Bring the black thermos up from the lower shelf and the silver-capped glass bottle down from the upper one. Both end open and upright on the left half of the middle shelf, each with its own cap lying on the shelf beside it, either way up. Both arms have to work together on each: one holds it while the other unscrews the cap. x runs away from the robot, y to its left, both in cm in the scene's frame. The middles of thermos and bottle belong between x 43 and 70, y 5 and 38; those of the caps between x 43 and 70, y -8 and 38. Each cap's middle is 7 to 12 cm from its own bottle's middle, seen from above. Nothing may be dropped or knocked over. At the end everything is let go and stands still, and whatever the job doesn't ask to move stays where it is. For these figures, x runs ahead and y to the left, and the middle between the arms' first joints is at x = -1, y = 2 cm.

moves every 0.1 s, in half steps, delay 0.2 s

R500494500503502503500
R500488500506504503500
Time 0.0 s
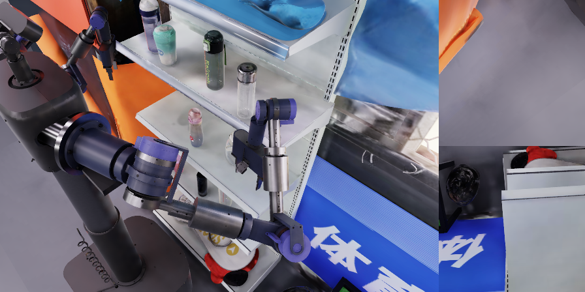C548 R526730417494600498434498575090e544708354 L366747595494600498501498400090e317734580

R501478499511508506500
R503468500515510510500
R504456499520514514500e502474442
R504448496524516516500e496470428
R506444494527518516500
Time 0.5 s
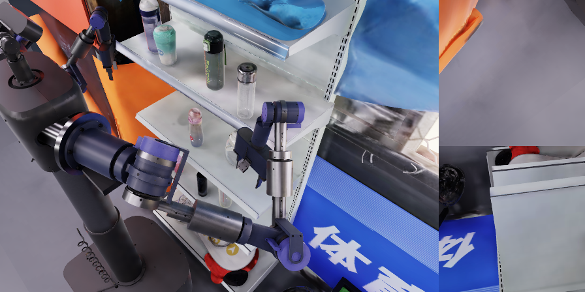C548 R526723417487598511440483578090e543706346 L366747595494600498501498400090e317734580

R504444496525518517500
R504444496525518517500
R506444497527518519500
R506444497527518519500
R504444496528518517500
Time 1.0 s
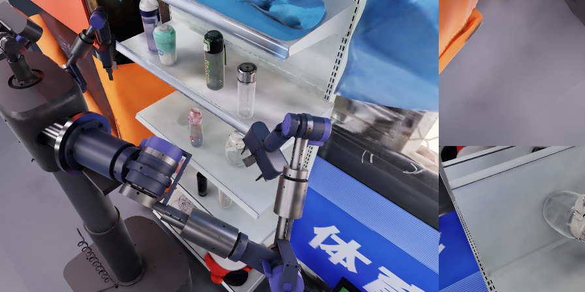C548 R528709416477591536456458579090e540703333 L366747595494600498501498400090e317734580

R504444496528518517500
R503446497527518519500
R506444497527518519500
R506444497527518519500
R504444499527518519500
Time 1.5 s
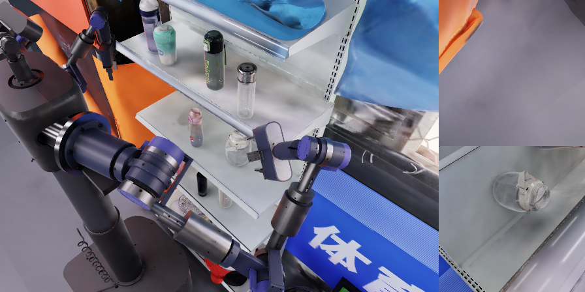C548 R529691416472572564481430569090e533713334 L366747595494600498501498400090e317734580

R503446500524518519500
R503452506517520523500
R500456511511520526500
R497460517504518527500
R497464520501518530500
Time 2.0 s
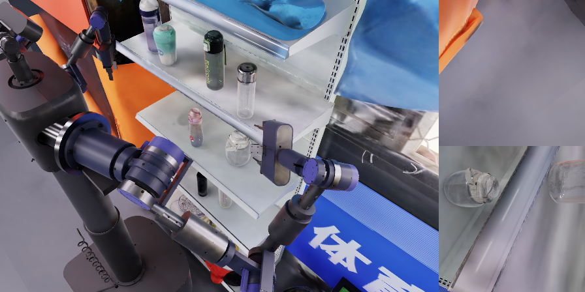C548 R530679416473554579505418558090e531718338 L366747595494600498501498400090e317734580

R497466523498518530500e513488507
R496466524498518530500e516484504
R496464524498518530500
R496466524496518530500
R496468524496518530500
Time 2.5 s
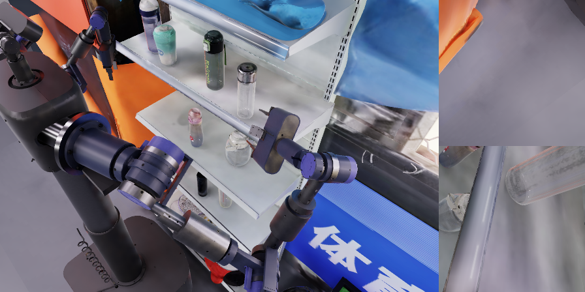C548 R529669423473546585539425553090e533715338 L366747595494600498501498400090e317734580

R496466524497518531500
R496466524497518531500
R496466524496518530500
R496466524496518530500e516476499
R497466523497520531500e516478502
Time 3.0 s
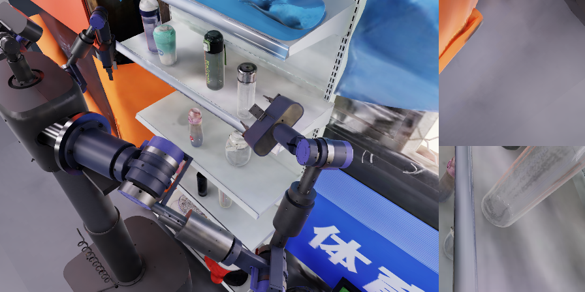C548 R527659430475542587568443546090e537708335 L366747595494600498501498400090e317734580

R496466524498518530500
R497466525497518528500
R496466524497518531500
R497466523497518531500
R497466523496518530500
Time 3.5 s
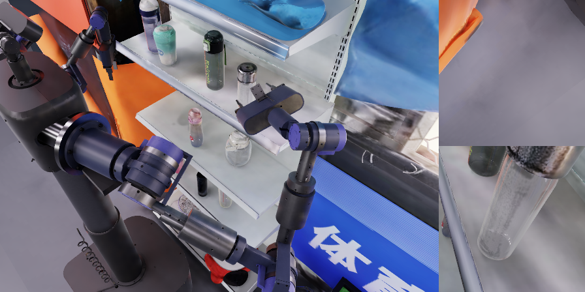C548 R526650437479538590589469533090e541700332 L366747595494600498501498400090e317734580

R496468524497518528500
R497474520497516523500e510462487
R498478516497512520500
R499482510499508513500
R499490504499504507500
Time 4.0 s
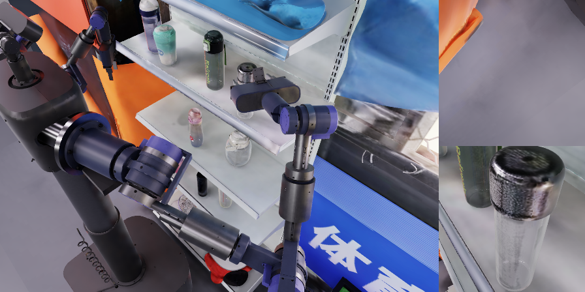C548 R525642443484536592598495519090e543689327 L366747595494600498501498400090e317734580

R501496501
hold
hold
hold
R500504508
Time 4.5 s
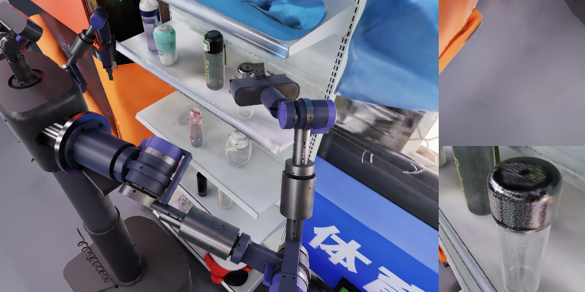C548 R525640444485536592599500516090e544684324 L366747595494600498501498400090e317734580

R498508521
R500506514
R500508514
R500510523e500498500
R501512524e501494499
R500510523
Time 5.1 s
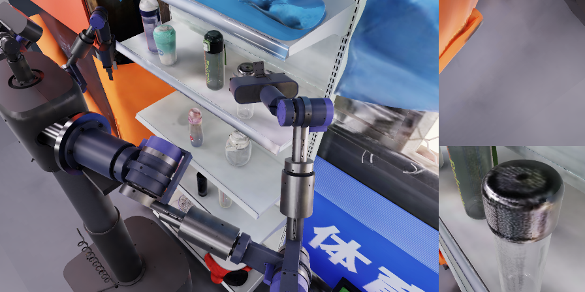C548 R525642448485536592599500516090e544682323 L366747595494600498501498400090e317734580

R498512524500502500500
R500508520
R501508518
R500510523e496472479
R498512524e492452469
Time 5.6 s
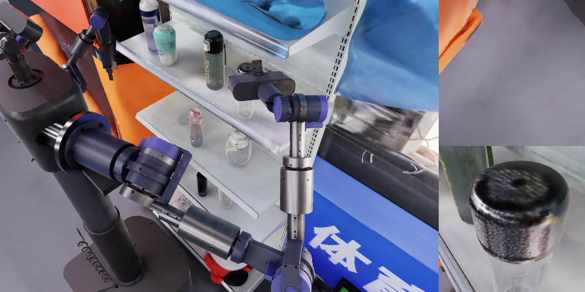C548 R524645455486536592599500515090e544675319 L366747595494600498501498400090e317734580

R500510523
R501522524e480412457
R501514518
R501510518
R498512524
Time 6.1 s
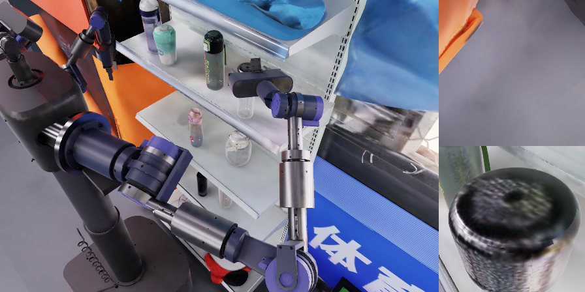C548 R525647461486535593599500515090e541658311 L366747595494600498501498400090e317734580

R500510514
R500506503500500500460
R500500500503500500460
R500500500501500501460
R500500500500500500460e499494499
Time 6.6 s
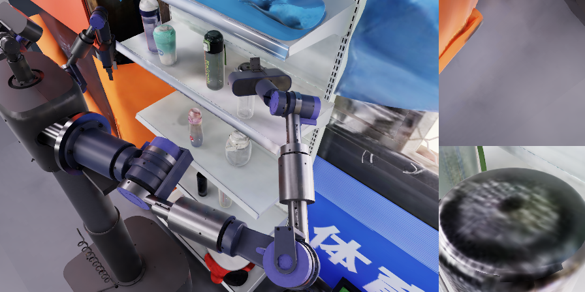C548 R524649464486535593599500515068e539650309 L366747595494600498501498400090e317734580

R500500500500500500460
R499500499500500500460
R499494499
R500488500
R494476489
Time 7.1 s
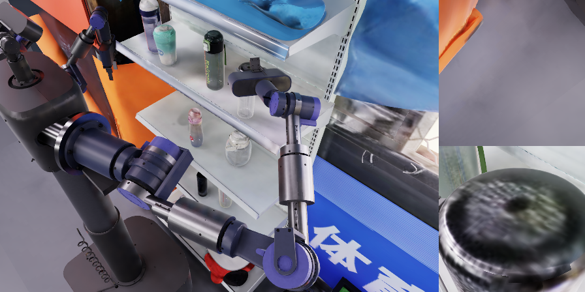C548 R524649464486535593599500515065e539651309 L366747595494600498501498400090e317734580

R487464479
R478452460
R469448443
R464442438
R461440435
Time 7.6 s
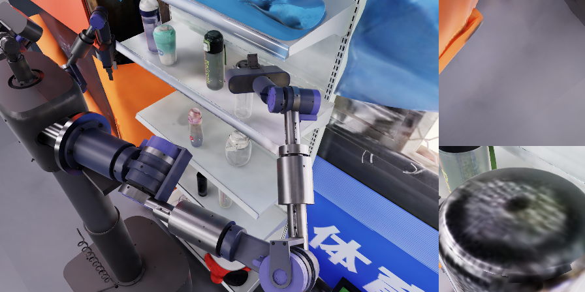C548 R520640456486537592599501515065e540656310 L366747595494600498501498400090e317734580

R464442438
R465446442
R475462457
R485478473e503500506
R493490487
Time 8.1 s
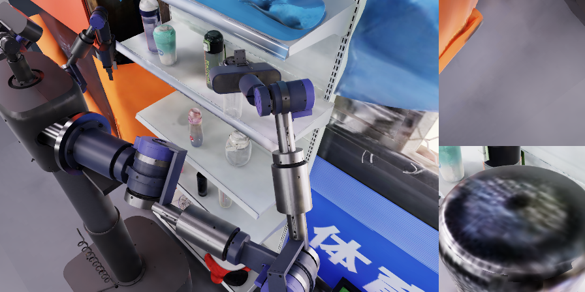C548 R511628440486536592599500515065e543665315 L366747595494600498501498400090e317734580

R497496497
hold
hold
hold
hold
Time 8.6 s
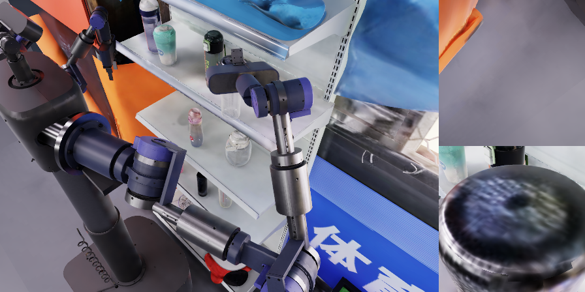C548 R510627439486535592599500515065e544667317 L366747595494600498501498400090e317734580

R497512508499496501490e501504501
R490544527494486503490e510524521
R476588544491474506490e518556544
R459630558487464513490e518590561
R433652560489456517490e510614569
R408660552494452520490e487636566
R387660536497452525490e460652556
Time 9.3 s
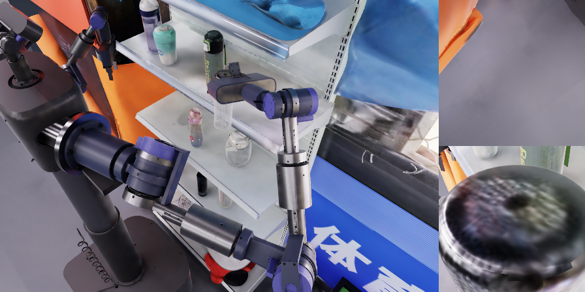C548 R501652451460540582591508541065e544684326 L366747595494600498501498400090e317734580

R371646518504456530490e433656543
R366620503508462531490e411650524
R373592494510468533490e402628512
R388564489510476530490e402602501
R414540490507486524490e417572495
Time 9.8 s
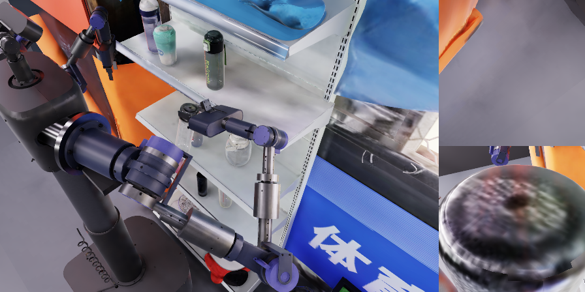C548 R468688455423521561564523573065e530718336 L366747595494600498501498400090e317734580

R449518491506492514490e448542495
R482506496501498507490e479516496
hold
hold
hold
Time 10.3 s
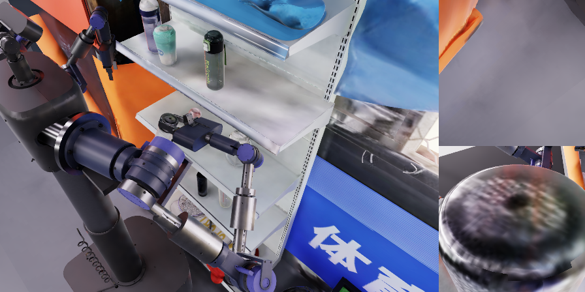C548 R457693453418510556556527578065e516732336 L366747595494600498501498400090e317734580

hold
R497502503e499502504
R499512510500502500490e493506504
R498524521497506500490e486512506
R497538534494510500490e480518508
R496550541493512499490e472524511
R493560547493514499490e465528513
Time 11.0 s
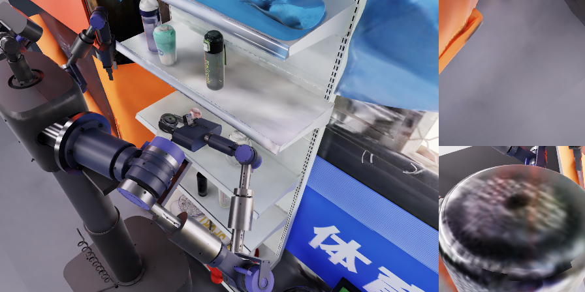C548 R456698458420511559560528575065e513735337 L366747595494600498501498400090e317734580

R488566554493514499490e457530514
R484576558490516499490e452534517
R480584559489518497490e443534514
R474588559490518496490e436534515
R469590559492518494490e431534515
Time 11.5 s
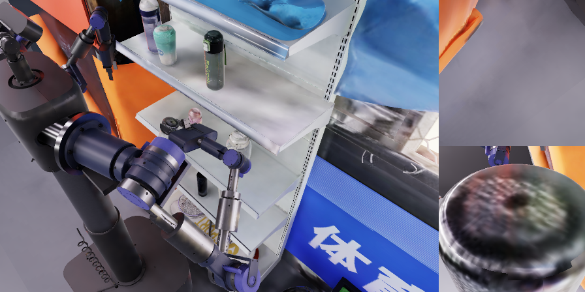C548 R453718473430519569571532563065e501743341 L366747595494600498501498400090e317734580

R460592556492518494490e425532515
R454590553490518493490e421530517
R449586551490518493490e416526518
R443580548493516490490e415522516
R438574545494514489490e414518518
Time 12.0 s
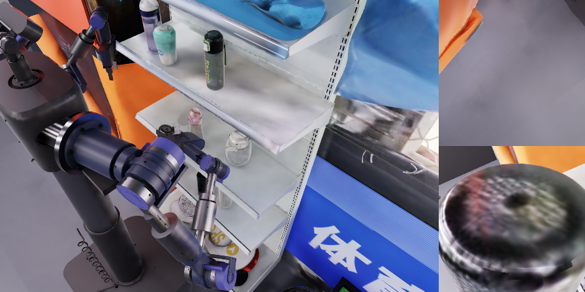C548 R443743488446529578583532546065e481750345 L366747595494600498501498400090e317734580

R433562543496514490490e411514518
R429552539497512489490e409510516
R426540536499512487490e412504516
R426528534501510487490e415500514
R428518529503508486490e416496515
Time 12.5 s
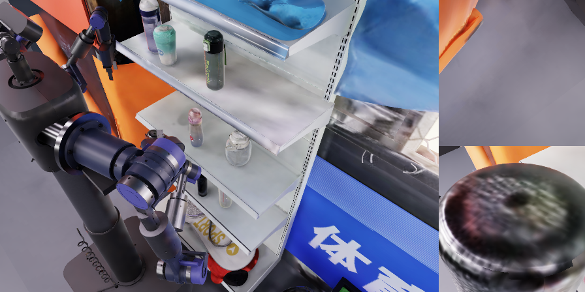C548 R426759499460538583592523533065e458754350 L366747595494600498501498400090e317734580

R429506528503508489490e421492514
R432496528506506489490e425490515
R436488527507506487490e432488514
R442482524506506489490e438486514
R448478521507504490490e443486511
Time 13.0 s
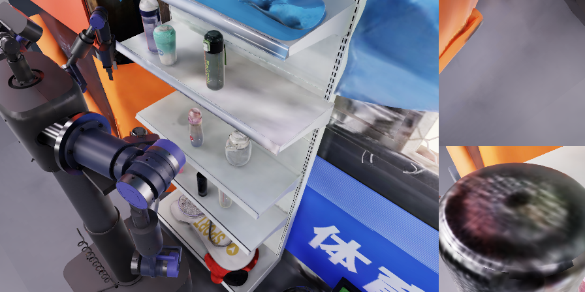C548 R407761507471539588596510527065e438752353 L366747595494600498501498400090e317734580

R455476517507502490490e452486508
R462478513506502492490e460488508
R469480511506502494490e467490507
R479484510e477492506
R489490506500500497490e487496504
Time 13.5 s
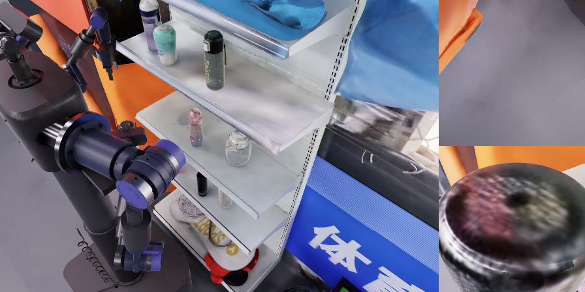C548 R396756511477536590597501525065e426749356 L366747595494600498501498400090e317734580

R496496501e496498501
hold
hold
hold
hold
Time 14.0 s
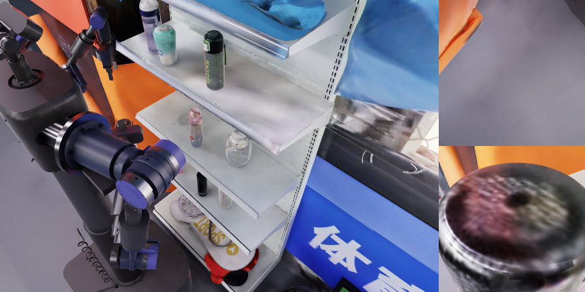C548 R395755512477536590597500525065e424748356 L366747595494600498501498400090e317734580

L501506496499502499500e497502497
L509520483493510496500e489508491
L517538466487520493500e477516483
L523554449482528487500e465522473
L526566429476536481500e452528463
L526572410472538477500e442530456
L527574391468540473500e432530449
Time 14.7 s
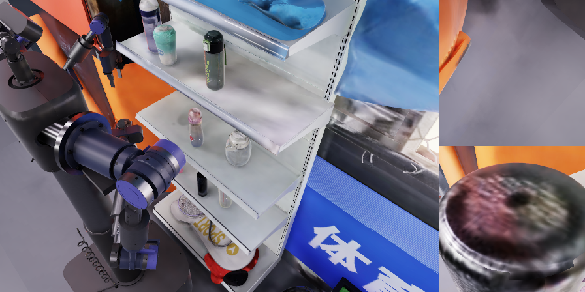C548 R395755512477536590597500525065e424748356 L371758584503599485477486404090e309738574

L526570379465540467500e425526444
L522560369463534463500e416524437
L518546364465528459500e411518433
L513534366465522456500e406510430
L511520377466514455500e406502430
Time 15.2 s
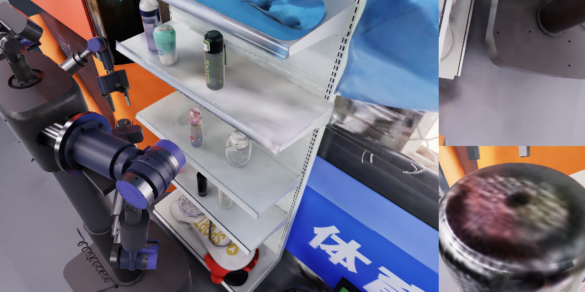C548 R395755512477536590597500525065e424748356 L378774555521586454441473424090e292744561

L511506391469506452500e406494427
L509496407473498456500e407486429
L505492428478490460500e411480433
L503490449483484463500e417474436
L499492467487480470500e425470442
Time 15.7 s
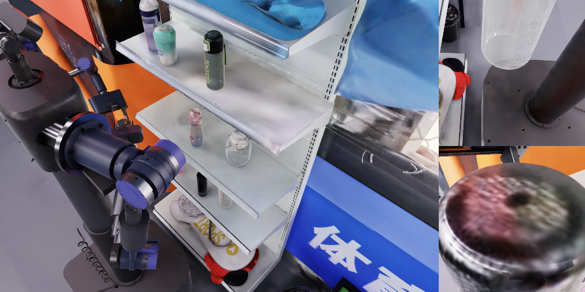C548 R395755512477536590597500525065e424748356 L383775525549554431425486435090e267744542

L497494483492478474500e435468449
L496496493496478482500e445470456
L493500499497482489500e458474466
L493502504499488493500e472480477
L496500504499492496500e485488487
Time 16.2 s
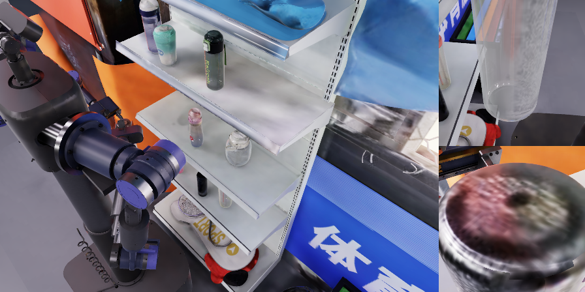C548 R395755512477536590597500525065e424748356 L383774520572533439436498423090e250737529

Le493494493
hold
hold
hold
hold
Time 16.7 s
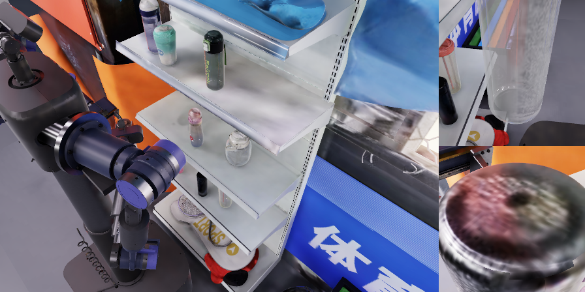C548 R395755512477536590597500525065e424748356 L382773520576531442440500420090e247735526

L507504493
L516508487
L520508486
L520508483
Re523510503 L520508483
Re527512504 L520508483
L518508485
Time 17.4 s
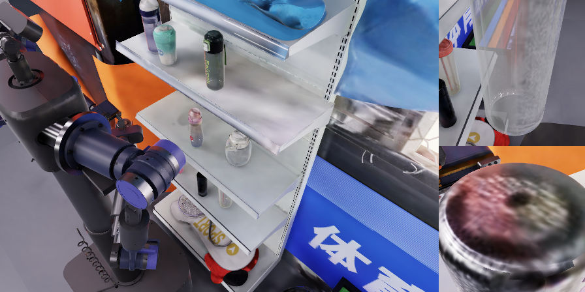C548 R394754512477536590597501525065e424749356 L386775517576531443440500420090e249736524

L518508485
L521508485
L521508485
Re525510506 L520508483
Re527510507 L518508485
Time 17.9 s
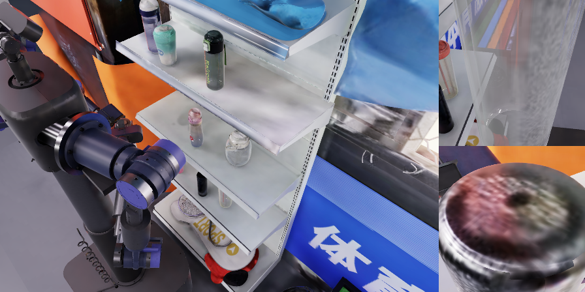C548 R394754512477536590597500525065e426750357 L392778512576531443440500420090e253739522

L518506485
L518508485
L511504492501500499460
L501500499501500499460
L500500500500500500460
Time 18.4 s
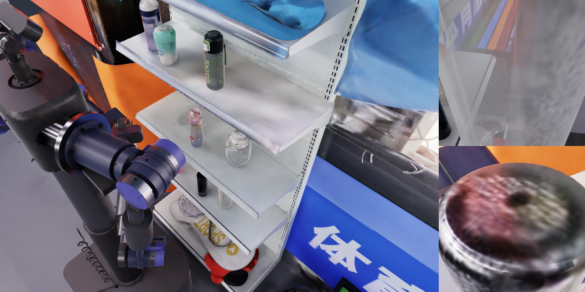C548 R394754512477536590597500525065e429751358 L396780508576531443440500420080e256741521

L500500500500500500460
L500500500500500500460
L500500500500500500460
R500500500500490500490 L500500500500510500490
R497500500500480500490 L499500499500520500490
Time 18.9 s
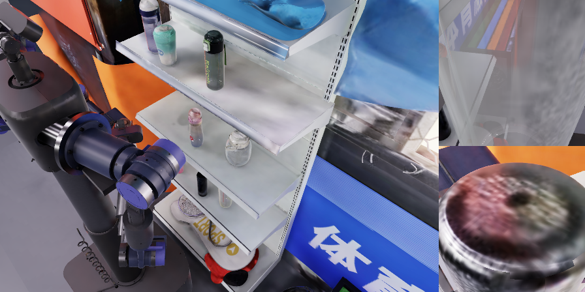C548 R394754512477536590597500525065e432751359 L396780508576531443440500420060e257742522

R500498500503472500490e634530553 L500500500500530500490
R500498500503464500490e659522567 L500500500500536500490
R503500500499462499490 L501498501501538499490
R501498501499462499490 L501498501500538500490
R501498501500462500490 L500498503500538500490
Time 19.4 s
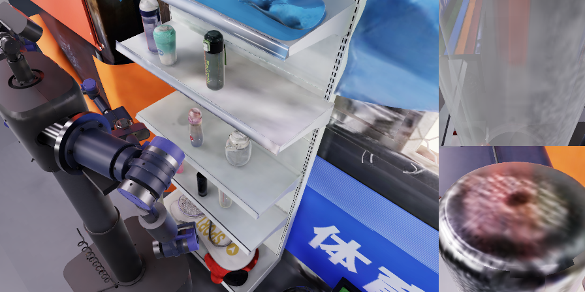C548 R393754511455535582588500548064e459756370 L395780507559530426422500437060e267745536

R501498499500462500490 L501496504501538499490
R503498500500462500490 L501498501500538500490
R503496500500462500490 L501498501500538500490
R503496500500470500490 L501498501501532499490
R501498501499476501490 L501498501500524500490
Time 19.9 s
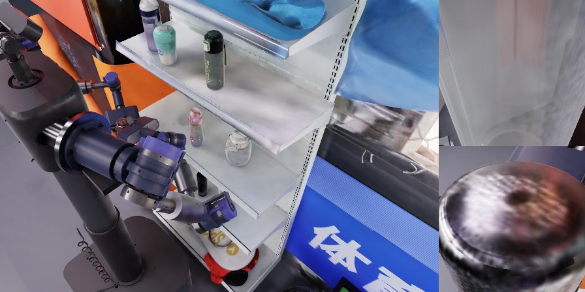C548 R393753511426535558562500579064e490750390 L394780507525531408404499473060e290747554

R501490501499488501490 L501498501499512499490
R501478501
R500476500
R500476500
R500478500
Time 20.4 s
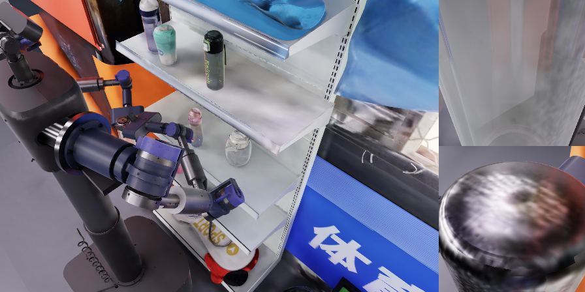C548 R393750511421535550553500585064e496745398 L395780508515531406401501484059e300746559

R500478500
R501468501 L500488500
R501460501 L500478500
R500448500 L500470500
R500440500 L500464500
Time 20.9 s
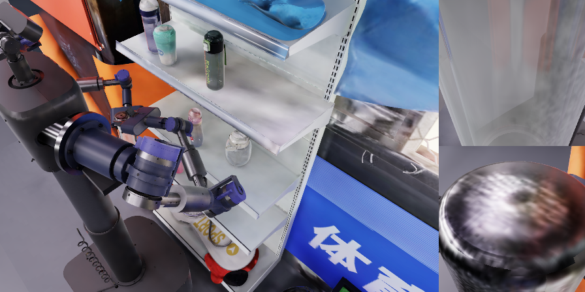C548 R393743511421535550553501585064e497744400 L395779507515530406401500484059e300746559

R501448501 L499470501
R499460501 L499478501
R499480501 L500488500
R500496500
hold
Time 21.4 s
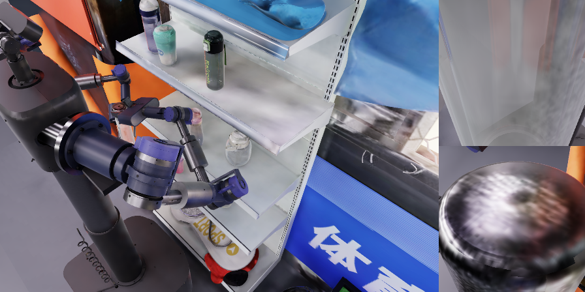C548 R393731511421535550553500585064e499741406 L395771507515530406401500484059e299746560

hold
L518502507503494500490e506502497
L565504531506476497490e510508485
L620506567507452496490e514518466
L656506607507432496490e522524448
L669502651504418496490e526526435
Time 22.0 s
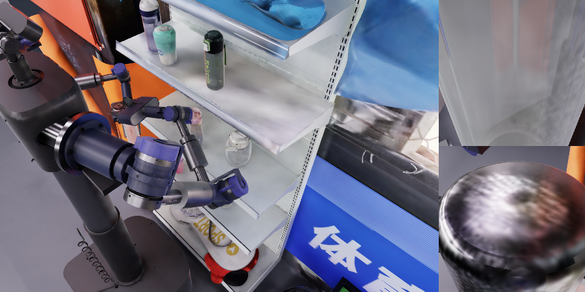C548 R393730511421535550553500585064e499741406 L409772515533534412406502466059e301748556

L654500693501408496490e527526428
L619504723499404496490e529524421
L572512732494406497490e529520421
L524522718493416499490e527516425
L489528685494428497490e524510434
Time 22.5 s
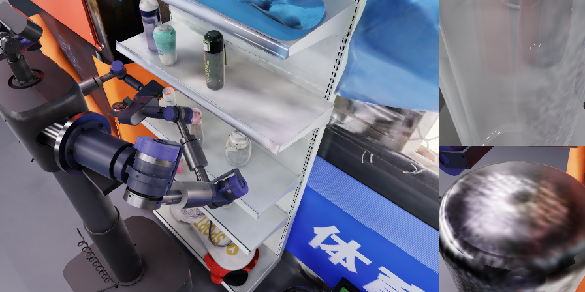C548 R393730511421535550553500585064e499741406 L445773569589532469466504406059e307753539

L474528636494446497490e516506448
L477520576496470499490e510502470
L491508525499490501490e506500489
L499502504
hold
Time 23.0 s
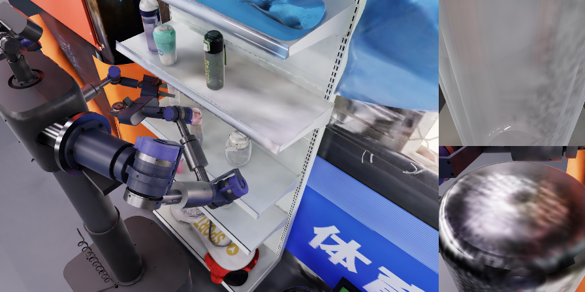C548 R393730511421535550553500585064e499741406 L440780600595532507507500400059e311756527

hold
hold
R501502504e500500503
R506512517496506499490e499500504
R513524533493512499490e493500507
R518534547492516497490e489500508
